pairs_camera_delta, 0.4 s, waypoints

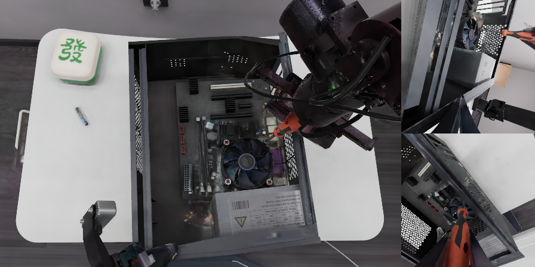R 131 -15 503, -8 22 97, 81 59 -6, 22. L -44 167 499, 72 -24 65, 48 -49 -73, 0. Camera 706, 1 -27 -96

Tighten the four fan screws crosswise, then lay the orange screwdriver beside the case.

R: position x=-1 y=-1 z=+2 rotation rx=-4.9 ry=+11.6 rz=+53.8 grip=-22 | L: position x=-11 y=+9 z=+17 rotation rx=-1.7 ry=-4.0 rz=+1.1
